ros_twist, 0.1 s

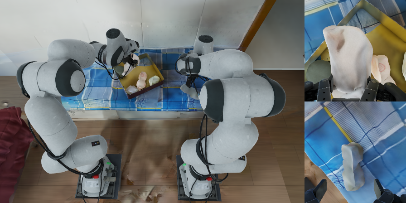R 494 -279 286, -1 -1 -100, 80 -60 0, 86. L 627 125 286, 24 -11 -96, -40 -92 1, 54. Camera -163 -43 1238, 48 1 -88, 2 -100 -1

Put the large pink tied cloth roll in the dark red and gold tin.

right_twist: {linear: {x: 0.000, y: 0.000, z: 0.000}, angular: {x: 0.00, y: 0.00, z: 0.00}}
right_gripper: {position: 0.086}
left_twist: {linear: {x: 0.003, y: 0.004, z: -0.001}, angular: {x: 0.00, y: 0.00, z: 0.00}}
left_gripper: {position: 0.015}
